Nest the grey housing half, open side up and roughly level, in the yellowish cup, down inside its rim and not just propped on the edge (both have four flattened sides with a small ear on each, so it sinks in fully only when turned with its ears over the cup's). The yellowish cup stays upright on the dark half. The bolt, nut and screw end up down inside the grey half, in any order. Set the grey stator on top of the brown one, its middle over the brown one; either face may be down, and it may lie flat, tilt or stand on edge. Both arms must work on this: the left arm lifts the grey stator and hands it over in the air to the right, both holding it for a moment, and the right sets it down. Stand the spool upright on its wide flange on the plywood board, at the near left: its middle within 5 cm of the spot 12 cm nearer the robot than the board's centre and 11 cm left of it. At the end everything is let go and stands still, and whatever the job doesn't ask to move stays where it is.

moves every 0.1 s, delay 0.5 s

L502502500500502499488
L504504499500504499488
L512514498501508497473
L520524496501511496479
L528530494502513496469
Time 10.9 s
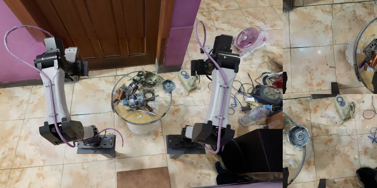C563 R571668369500587549600500499090 L420672368501587549600499501090

L532528496504513496479
L533525498506513496489
L531526499506511496500
L531527500506510496500
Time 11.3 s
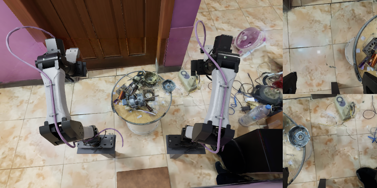C563 R571668369500587549600500499090 L421675368503588548600498498063

L532528500505510495500
L522516502505507496500
L522516503505506496500
L524518502505506496500
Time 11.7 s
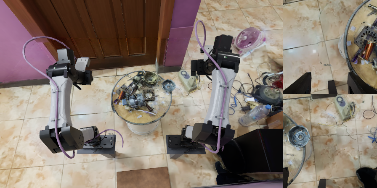C563 R571668369500587549600500499090 L430687365512588546599494486038

L531527498504508495500
L522519499503505496500
L522518501504504495500
L524519502505505495500
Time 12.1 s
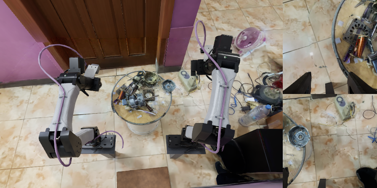C563 R571668369500587549600500499090 L438696363519587546597492476038

L529527499504507495500
L530530501504508495500
L527527505505507495500
L524524508505506494500
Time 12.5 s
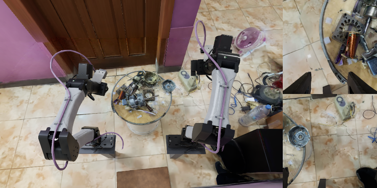C563 R571668369500587549600500499090 L446705362524586545594490468038

L517516509504504495500
L514512510503503495500
L512510510503503496500
L512513507502504496500
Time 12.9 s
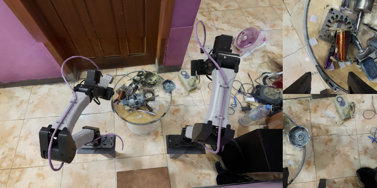C563 R571668369500587549600500499090 L454715360530585544591488460038

L511513504501504497500
L510510504501504497500
L509507503501503497500
L508507502501503498500
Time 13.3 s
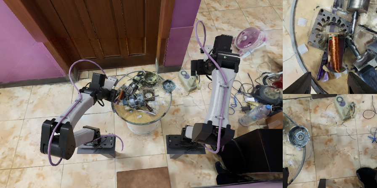C563 R571668369500587549600500499090 L458721362534583544589487456038

L507509501501503498500
L507510501500504498500
L506509501500503498500
L505505500500503498500
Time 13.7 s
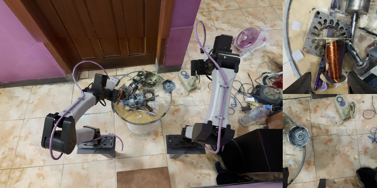C563 R571668369500587549600500499090 L460725364536582544588486455038

L504503499500503498500
L504502498
L503503497
L503503497
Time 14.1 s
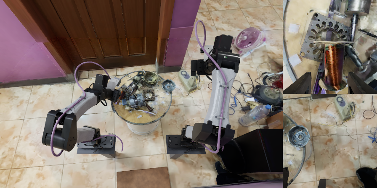C563 R571668369500587549600500499090 L461727365537582544587485453038

L503503497
L503503497
L502503497
L502503497
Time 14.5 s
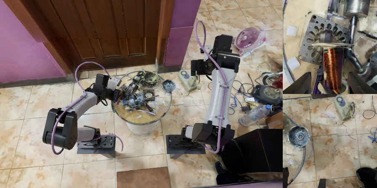C563 R571668369500587549600500499090 L462728366538581545587485452038

L502503497
L503503497
L502503497
L502503497
L502503497
L503503496
L504505498500501500500
L504508499
L505513503501500501500
L505516506502499501500
L504513506503498501500
L503510507503497501500
L503507509504497501500
L502507509503498501500
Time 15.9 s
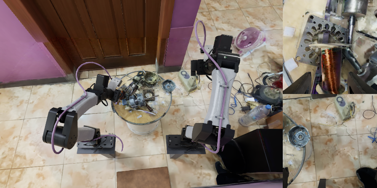C563 R571668369500587549600500499090 L463729366539581544586485451038

L501509507503498501500
L501507505502498500500
L502507504502498500500
L502507504502498501500
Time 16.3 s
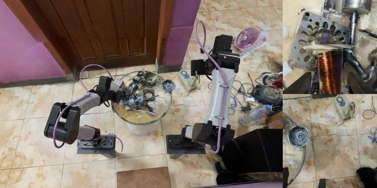C563 R571668369500587549600500499090 L464733367539580545586487451038

L501506504
L500504502
L499502501
hold
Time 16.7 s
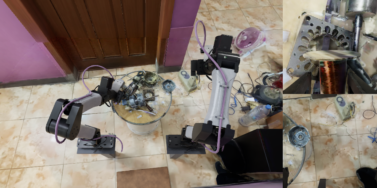C563 R571668369500587549600500499090 L465736368538580547586488451038

L499502499
L499502499
L499502499
L499502499
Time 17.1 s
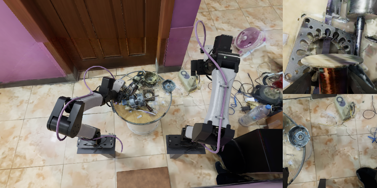C563 R571668369500587549600500499090 L466737370537579548587489451038

L499502499
L499502499
L499502499
L500502499
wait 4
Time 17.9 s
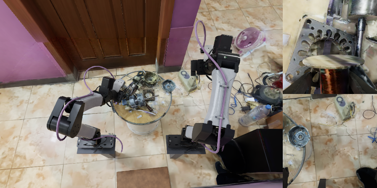C563 R571668369500587549600500499090 L465737370537579549587490452038

L500501499500500500463
L500501499500500500463
L498501500500499500474
L498501500500499500473
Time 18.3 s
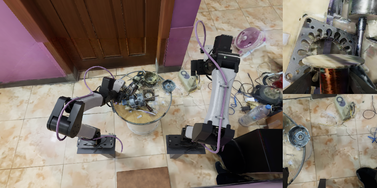C563 R571668369500587549600500499090 L465737370536579549587490452038

L498501500500499500473
L498501500
L498501500
L498501500
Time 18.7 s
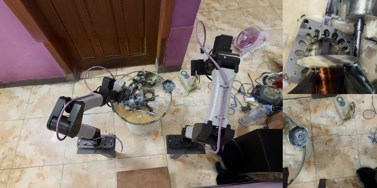C563 R571668369500587549600500499090 L466737370537579549587489452027

L498501500
L498501500
hold
L499498499
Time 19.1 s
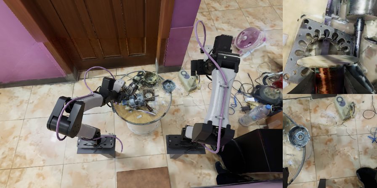C563 R571668369500587549600500499090 L466737370537579549587489452028

L499496499
L497489499497499499490
L495482498495497498490
L493474498491494496490
L492465500489491493490
L493462500486489490490
L494461498485488487490
L496467493483487486490
L498472488482487485490
L499477485482487485490
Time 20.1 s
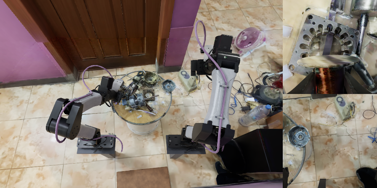C563 R571668369500587549600500499090 L464735368535582545589486457028

L500480485482487484490
L501482485482487484490
L501482486482487483490
L502483486482487483490
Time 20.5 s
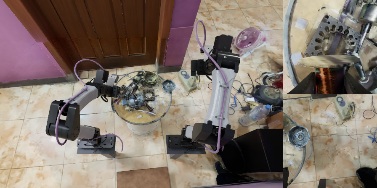C563 R571668369500587549600500499090 L459728368535586537593473474028

L502484486481486483490
L503483485481486483490
L503483485481486483490
L502482485481486483490
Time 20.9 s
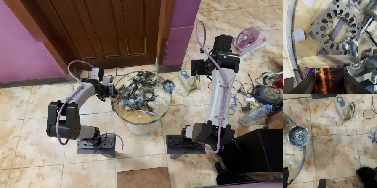C563 R571668369500587549600500499090 L457727363539588526592461495028

L502482485481486483490
L503482484480486482490
L504482483480486482490
L505482483480486482490
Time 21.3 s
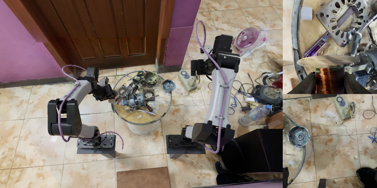C563 R571668369500587549600500499090 L454726358545588517586452518028

L507482483480485482490
L510484482480485481490
L513486481479484481490
L515490479478484481490
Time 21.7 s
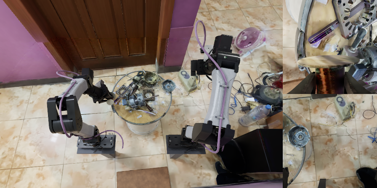C563 R571668369500587549600500499090 L452726354552585509576449540028

L518493476476484480490
L519494475476483480490
L519493476476482480490
L518492478476482480490
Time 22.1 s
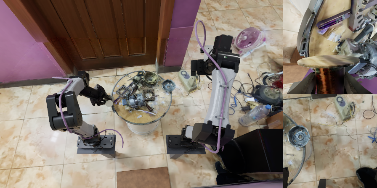C563 R571668369500587549600500499090 L451725351560580504563450560028

L517492481477482480490
L517492483477481480490
L517491484478481481490
L517491485478481481490
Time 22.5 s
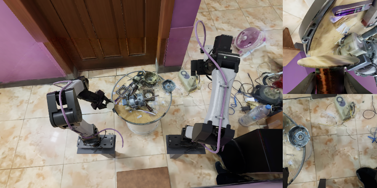C563 R571668369500587549600500499090 L453728345569573498548457577028

L516491486478481481490
L519492488479482482490
L521492491481483483490
L525493497485486485490
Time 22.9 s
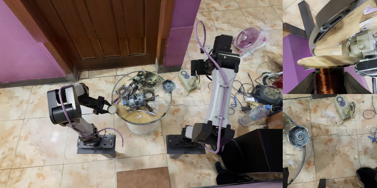C563 R571668369500587549600500499090 L456730338577564496530470590028

L528494501488487486490
L531495503490490487490
L529494505492490488490
L523491509495491490490
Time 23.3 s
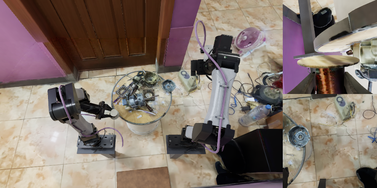C563 R571668369500587549600500499090 L460733333583555497514485598028

L519489512497491490490
L516490511497493491490
L515492508497495491490
L512492506497496493490
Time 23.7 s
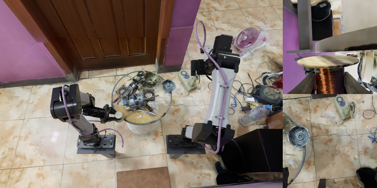C563 R571668369500587549600500499090 L467737330586551497506495600028

L511494505497497494490
L510496503498498495490
L509497502498499496490
L507498501498499496490
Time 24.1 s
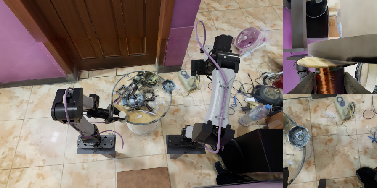C563 R571668369500587549600500499090 L472738331588548501501497600028

L506499501497499497490
L504498500497500498490
L503498499497500499490
L502498498497500499490
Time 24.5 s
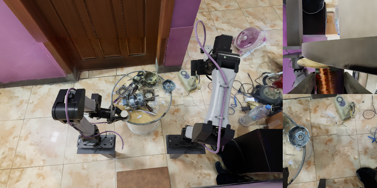C563 R571668369500587549600500499090 L475738332589545503498497600028

L502498498497500499490
L501498497497500499490
L501498497
L501498497497501499490
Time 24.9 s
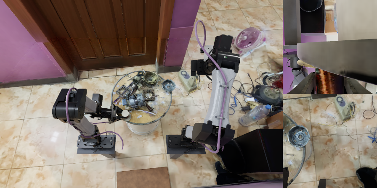C563 R571668369500587549600500499090 L476738333590543504498497600028

L501498497497501499490
L501498497
L501498497497501499490
L501498497497501499490
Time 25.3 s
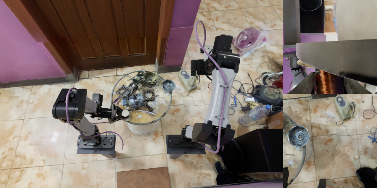C563 R571668369500587549600500499090 L476738333590543504497497600028

L501498497497501499490
L501498497497501499490
L501498497497500499490
L501498497497500499490
L501498497497501499518
L501498497497501499518
L501498497497501499517
L501498498
L501498498
L501498498
L501497498
L499496491497502499500
L496495483496504499500
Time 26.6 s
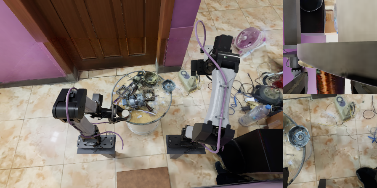C563 R571668369500587549600500499090 L476738333590543503497498600045

L490489481497505498500
L484484482498505498500
L479481485498504498500
L478479485497505498500
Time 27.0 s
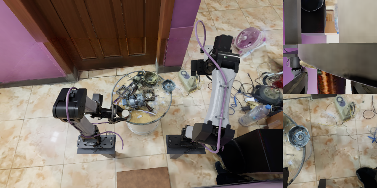C563 R571668369500587549600500499090 L476738333590543503498499600045

L477482491496504498508
L478483498496502499508
L482485508498505502517
L486486516499508504514
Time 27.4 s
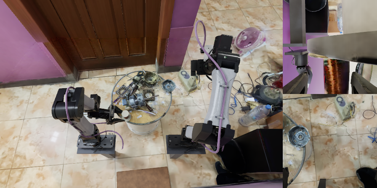C563 R571668369500587549600500499090 L472736331590544501500498600045

L492487525500513507521
L497489529499516509514
L501491516496513507507
L501492517495513508511
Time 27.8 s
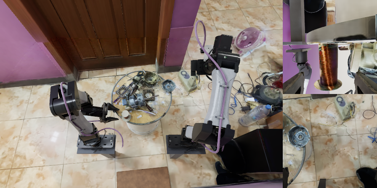C563 R571668369500587549600500499090 L464733334589545502500496600055

L499493518494514510511
L499493517495511509506
L499492520496512509500
L498492519495512510500
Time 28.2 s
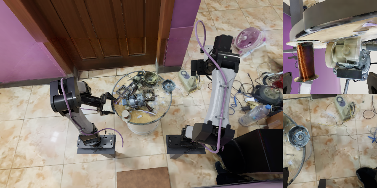C563 R571668369500587549600500499090 L460731346585553495513488598079

L498493521495512510500
L498493524496513510500
L497492523495513510500
L496492527495514510500
